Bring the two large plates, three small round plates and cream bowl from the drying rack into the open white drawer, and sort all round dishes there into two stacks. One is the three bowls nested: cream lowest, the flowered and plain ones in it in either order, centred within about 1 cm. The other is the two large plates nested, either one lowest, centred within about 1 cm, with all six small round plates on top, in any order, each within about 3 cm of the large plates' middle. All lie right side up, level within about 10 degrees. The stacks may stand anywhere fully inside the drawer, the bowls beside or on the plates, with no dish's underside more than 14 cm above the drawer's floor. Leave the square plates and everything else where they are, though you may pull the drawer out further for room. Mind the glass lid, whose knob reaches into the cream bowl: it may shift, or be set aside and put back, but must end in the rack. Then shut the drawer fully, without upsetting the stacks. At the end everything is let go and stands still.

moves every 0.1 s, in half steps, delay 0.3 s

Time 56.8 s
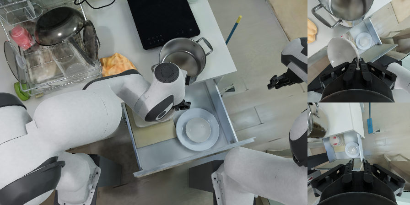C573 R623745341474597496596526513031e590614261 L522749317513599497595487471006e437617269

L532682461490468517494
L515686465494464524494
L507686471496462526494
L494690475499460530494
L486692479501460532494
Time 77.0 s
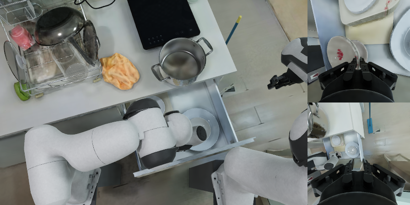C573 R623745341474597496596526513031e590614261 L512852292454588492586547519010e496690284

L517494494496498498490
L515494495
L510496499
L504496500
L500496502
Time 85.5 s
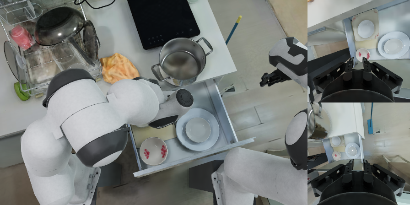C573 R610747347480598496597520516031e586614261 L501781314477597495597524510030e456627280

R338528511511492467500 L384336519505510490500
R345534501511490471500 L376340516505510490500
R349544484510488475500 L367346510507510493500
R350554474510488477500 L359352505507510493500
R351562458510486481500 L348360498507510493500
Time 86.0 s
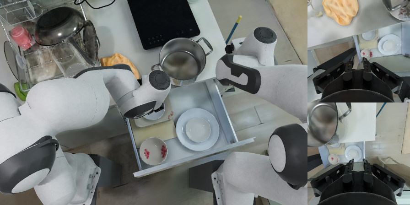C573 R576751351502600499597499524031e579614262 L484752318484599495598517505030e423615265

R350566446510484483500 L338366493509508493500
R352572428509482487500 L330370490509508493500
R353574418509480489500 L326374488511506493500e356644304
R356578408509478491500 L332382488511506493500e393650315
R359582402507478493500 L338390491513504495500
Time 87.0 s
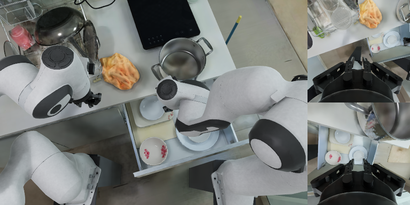C573 R524772326522596515583473549031e568621280 L435711313494600496600506494030e373643217

R410650479507456489500 L456472514505494509500
R429672505509446489500 L460476516505494511500
R445690527511440489500 L462478517505494511500
R460702542513434489500 L462478517505494511500
R469708549515430489500 L462478517505492511500
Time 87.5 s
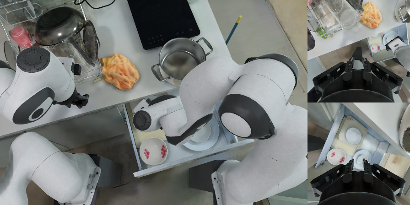C573 R506791317522594527563465569031e554635297 L430708311496600498600504493030e370651210

R475704550521426492500 L469480513503494508500
R478700546525424492500 L479484510501494506500
R481682536527428494500 L489492505
R483664531528432497500 Le493496509
R484636523526442500500 Le491496511
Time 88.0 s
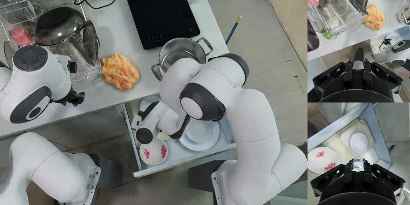C573 R503823326512589544524454586031e538661310 L426705313493600500600507495030e371651210

R484612519524450502500 L504504500
R487582515518462504500 L506502501
R487558511512472503500 L508502501
R487534509508484503500 L506502501
R489520505506490505500 L504500500
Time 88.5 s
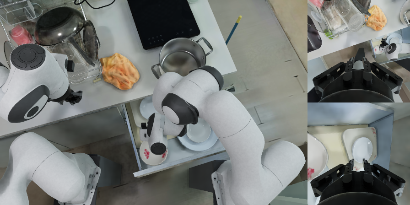C573 R502846330496581558492441581031e529683311 L425705313491600500600509495030e371651210

R490510503504494504500
R492508501504494504500
R496508500502496502500
R496508498502496502500
R498508498
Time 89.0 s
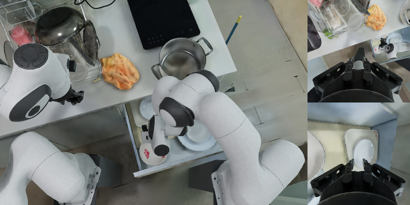C573 R501850331492580560488440579031e527688311 L426705313491600499600509496030e370651211

R498508498
R498506498
hold
hold
hold
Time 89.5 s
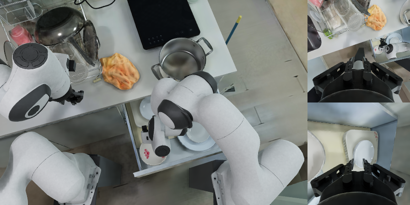C573 R500851331490579560487439578031e526689310 L426705313491600499600509496030e370651211

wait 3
R502506504
R499514506
R497532512
R494548518502500500500
R492556517
R494558518
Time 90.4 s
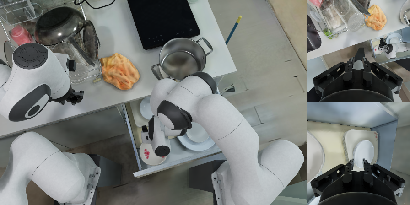C573 R500852332490579561487438578031e526691310 L426705313491600499600509496030e370651211

R494548518
R492538519
R492526523
R491516527
R491512529
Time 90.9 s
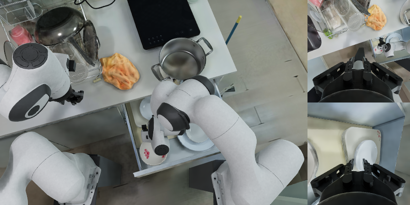C573 R500860335490578562488437577031e526698310 L426705313491600499600509496030e370651211

R493510533
R495508534
R495508536496496498500
R495508534496496496500
R497508536496496496500
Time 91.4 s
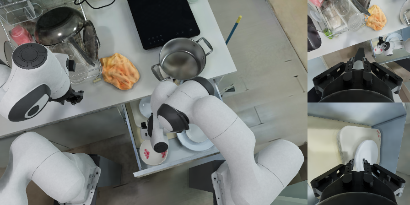C573 R498861340490577563489436576031e526700310 L426705313491600499600509496030e370651211

R498512524496498496500
R499516512494498495500
R500520496494496495500
R503522486494496495500
R503524486496496496500
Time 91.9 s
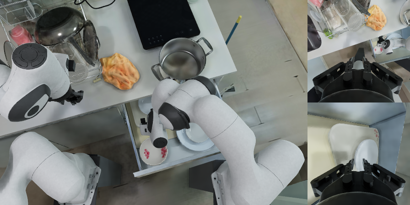C573 R497861345489577563489436576031e527702311 L426705313491600499600509496030e370651211

R501524490496498496500
R497518494
R496514496
R496514496
R496514496
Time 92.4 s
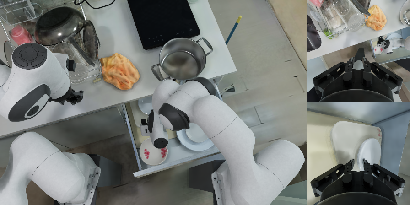C573 R498864344490577562488437577031e528703311 L426705313491600499600509496030e370651211

R494514501
R493514505
R493512511
R495512516
R496510520
R498508522494498495500
R498506520494498495500
R498504522
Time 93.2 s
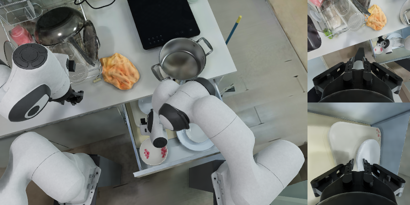C573 R497864345489577563489436576031e528704311 L426705313491600499600509496030e370651211

R500504518
R501506512
R503506506496498496470e502506502
R502506504496498496470
R502504504496498496473
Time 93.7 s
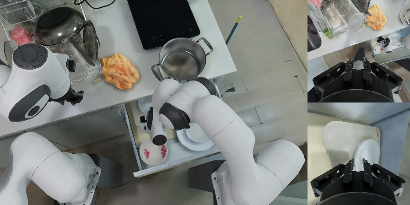C573 R497864348489577563489437576031e528705312 L426705313491600499600509496030e370651211

R500502504498498496481
R500504498496498498482
R503504494496500498482
R503504494
R503504494
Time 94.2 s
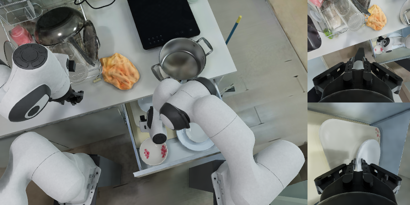C573 R497864349489577562487437576018e529705312 L426705313491600499600509496030e370651211

R503504494
R503504494
R503504494
R503504494
R503504494
R503504494
R503504494
R503504494
R503504494
R503504494
R503494492
R503486492
R503460488
R503436484
R508412481498504500490
R512394477498506500490
R537394471498524500484
R559400469498540500486
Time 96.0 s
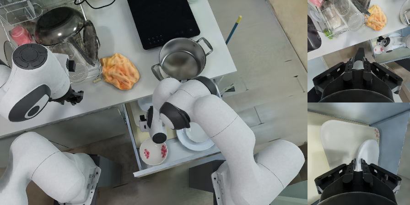C573 R496861349489578562487437577016e528701312 L426705313491600499600509496030e370651211

R589412470498564500487
R613424472500580500488
R627432472504590500488
R633436472508594499488
R634448460513596495490
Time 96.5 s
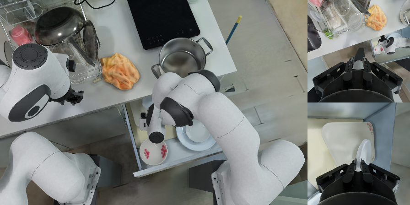C573 R505850344506581558506441581012e529690313 L426705313491600499600509496030e370651211

R633460448515596491490
R627476432519594486490
R622490417522592480490
R615508406524586476490
R610522402525580472490
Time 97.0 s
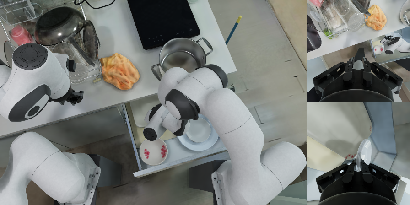C573 R527848338540579546548439563012e533688316 L426705313491600499600509496030e370651211

R592526414525568474490
R579524429523558474490
R557512451518542480490
R543500468516532483490
R528488483511520487490
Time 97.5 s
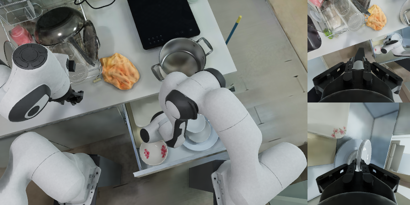C573 R545854321568569526562427530012e534696317 L426705313491600499600509496030e370651211

R519478492511512489490
R515472495509508489490
R515468495509506489490
R515468495509504491490
R517470494507504491490
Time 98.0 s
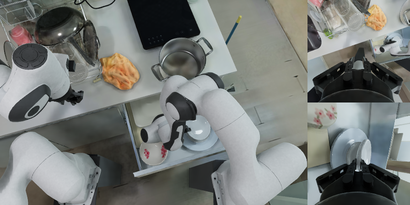C573 R549858317573566520563425521012e534702317 L426705313491600499600509496030e370651211

R515472495507502491490
R515476495505502492490
R510482497
R506486501
R504490502
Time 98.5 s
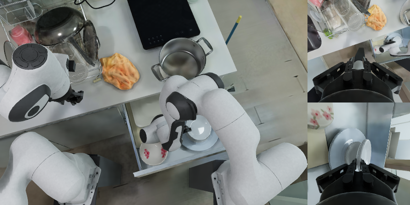C573 R550855317575562521560422517012e534702317 L426705313491600499600509496030e370651211

R500492504
R500494504
R498496502
hold
hold
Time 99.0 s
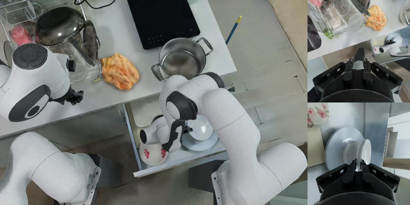C573 R551854317576561521559421516012e534701317 L426705313491600499600509496030e370651211

hold
R500504500
R500504500
R498504500
R498512498
R496520496
R493536493
R491552489
R491562491
R491564493
R492560497
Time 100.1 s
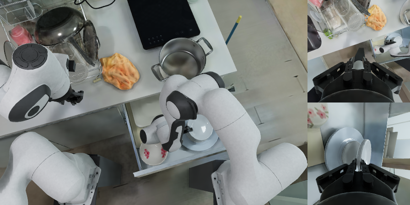C573 R551854316576561521559421516012e534702317 L426705313491600499600509496030e370651211

R492552501e482546476
R494542503e480536476
R493534505
R493528507
R495524508
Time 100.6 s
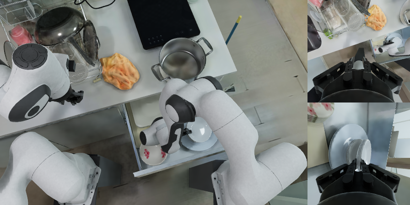C573 R550861314576562519560421516012e534708316 L426705313491600499600509496030e370651211

R497522508498496502523
R499520508498496502523
R499520508498496500523
R499518506498496500514
R496518502498498502506
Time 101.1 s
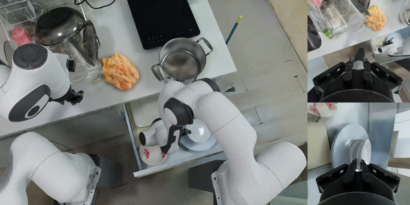C573 R550862315576561520559421515021e532709314 L426705313491600499600509496030e370651211

R496514498
R498510498
R498504498
R500502500
hold
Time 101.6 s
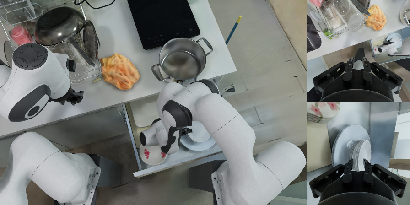C573 R549864315576562521559421517035e532710313 L426705313491600499600509496030e370651211

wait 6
R494490497
R488480495
R473450491
R457418488
R445374483500494500465
R442336480500488500465e479346492
R448304479498480502469
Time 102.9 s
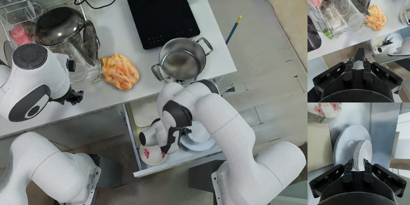C573 R547863315575563520561422517035e531707313 L426705313491600499600509496030e370651211

R456284478498474502478
R464270477500470502486
R472266475500470504495
R477270472500468504500
R481274470500468504500
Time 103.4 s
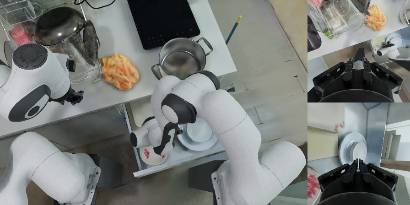C573 R534838312571566524562425524002e530685311 L426705313491600499600509496030e370651211

R485288464500466502500
R490302459502464502499e560316397
R493324447504460500499e555338387
R496342435506458501499
R496370417508452499499
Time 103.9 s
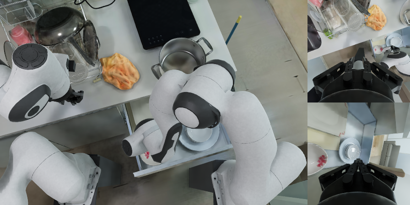C573 R525804305562571534560430537002e535653301 L426705313491600499600509496030e370651211

R497390405510448499499
R499420383513444495499
R502444370515440495499
R503472360517436494499
R502496354519436494499
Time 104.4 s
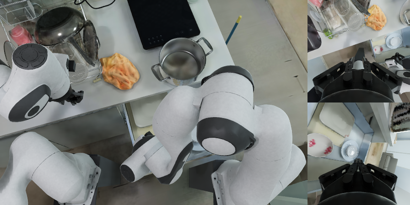C573 R519784288549572549550431553002e539635284 L426705313491600499600509496030e370651211

R499518365520438496499
R494538375520440498499
R485560402520446500499
R477576424518452500499
R472596461518460502499
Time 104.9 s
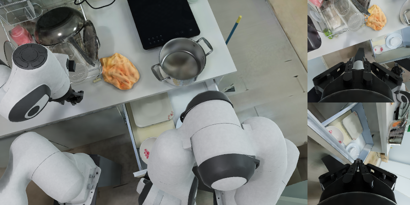C573 R519783260527567569522426563002e529637269 L426705313491600499600509496030e370651211

R469608491520464502499
R468612515520470504499
R471610527518474504499
R473596526516478505499
R474580522513480507499e461586468
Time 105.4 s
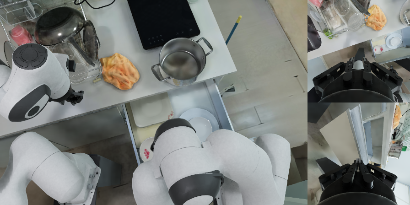C573 R515797251508561579503421561002e514653259 L426705313491600499600509496030e370651211

R477554512511484509499e475562469
R477534506509488509499
R478516500507490511499
R480504500507492511499
R482498500505494511499
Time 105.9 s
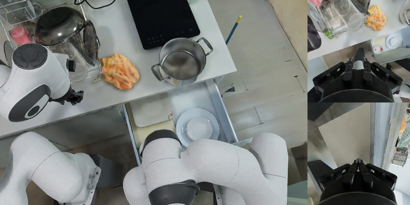C573 R513812256502557582495418557002e507667255 L426705313491600499600509496030e370651211

R486496501505494511499
R488496501505494511499
R488496501505494511499
R492496499505494509499
R496498498503496506499
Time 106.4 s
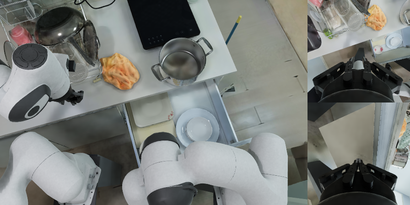C573 R512813256500556583496418556002e506669254 L426705313491600499600509496030e370651211

hold
hold
hold
hold
hold
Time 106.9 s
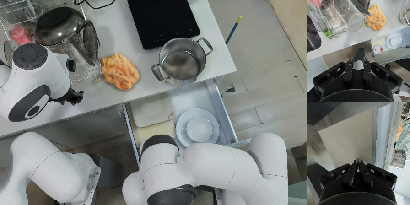C573 R511813255496554584497416554002e506670253 L426705313491600499600509496030e370651211

R497500506
R497500510
R494500518
R494498524
R493498528
R493498529
R493498531
R493496535
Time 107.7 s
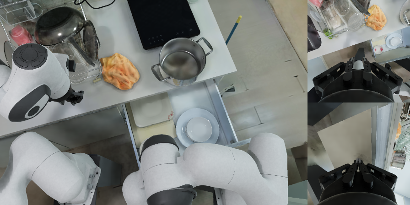C573 R510813257495554584498416554002e506670253 L426705313491600499600509496030e370651211

R487496553
R483496571
R475496598
R469496620
R463496635497502494499
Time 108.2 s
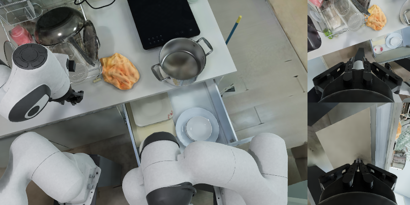C573 R509813261495553584498416553002e506670256 L426705313491600499600509496030e370651211

R460496643497502494499
R460496643497502494499
R463496639495500493499
R464496631495500493499
R466496623495500491499
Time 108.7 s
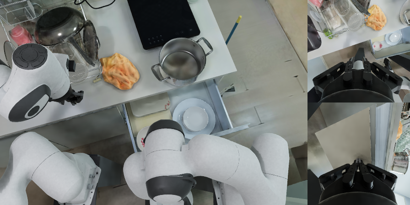C573 R503813279495553585500415553002e508667264 L426705313491600499600509496030e370651211

R469496618495500491499
R469496614495500493499
R469496614495500493499
R469496616495500493499
R467496617495500493499
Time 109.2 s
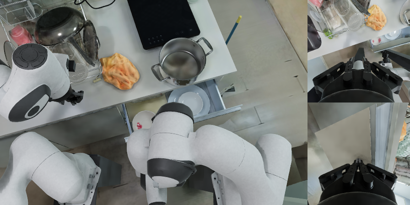C573 R497813302495553585500415553002e511664275 L426705313491600499600509496030e370651211

R466496621495500493499
R467496615495500493499
R470496608495500493499
R473496596497500494499
R476496586497500494499
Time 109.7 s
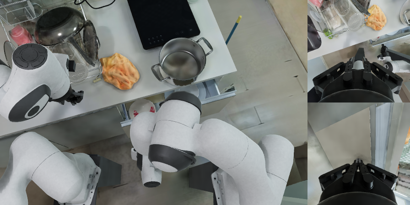C573 R492813320495553585499415553002e514664282 L426705313491600499600509496030e370651211

R479498574497500494499
R482500565496498496499
R483500557
R485500551
R486500547497498494499
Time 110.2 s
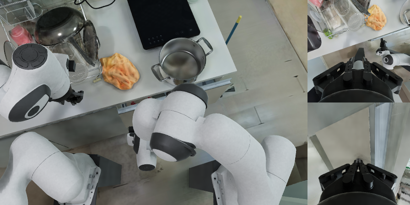C573 R488813335496554584499416554002e517664287 L426705313491600499600509496030e370651211

R486500543497500494499
R486500543497500494499
R486502543
R488502539
R489502535
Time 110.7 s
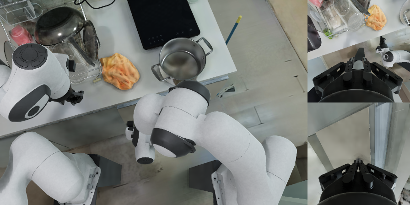C573 R486813340496554584499416554002e518664289 L426705313491600499600509496030e370651211

R491502527
R492502523
R492502523
R492502523
R492502523
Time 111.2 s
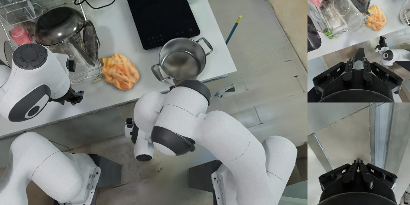C573 R485813342496554584499416554002e518664290 L426705313491600499600509496030e370651211

R492502523
R492502523
R492502523
R495498516
R497496506
R506486478
R512478453
R521466424498498496540
R529452402498498496540
R533440401500500498540
R535436407500502500537
R533438425502504500529
R532442441502504500521
R526452460502504500513
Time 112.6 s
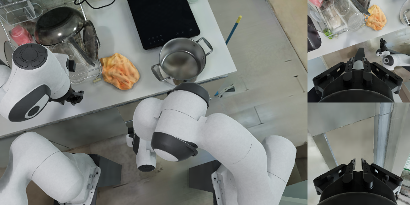C573 R488810327495555583496417555030e517661286 L426705313491600499600509496030e370651211

R523460472
R518468484
R515474491
R513476493
R513478495
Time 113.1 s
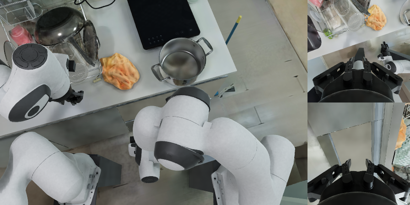C573 R490806320494555583497416555051e518656281 L426705313491600499600509496030e370651211

R513478495
R513478495
R509480495
R505484494
R502490496
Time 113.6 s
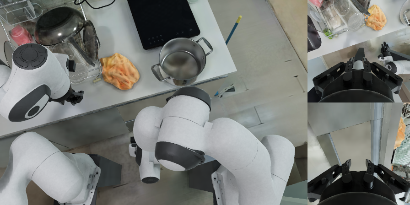C573 R492805320496555584497416555051e518655281 L426705313491600499600509496030e370651211

hold
hold
R500506500
R498506502
R498506502
